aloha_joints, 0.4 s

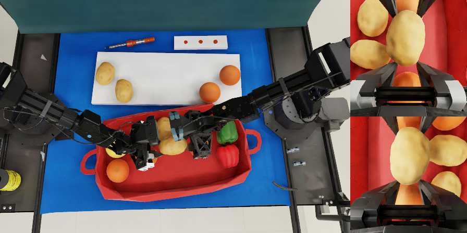R joints 14 2 32 11 29 -1, -119 -72 91, -19 42 -89, 98 15 -14, 34. L joints -22 10 30 51 17 -79, -134 17 85, -2 -67 -74, -98 -15 16, 35. Camera -300 -30 977, 30 -1 -95, -2 -100 0
[-0.387, 0.175, 0.522, 0.894, 0.292, -1.385, 0.55, 0.246, 0.043, 0.552, 0.192, 0.507, -0.023, 0.54]

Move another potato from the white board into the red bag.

[-0.387, 0.231, 0.546, 1.205, 0.258, -1.683, 0.54, 0.241, 0.097, 0.590, 0.224, 0.406, -0.060, 0.54]
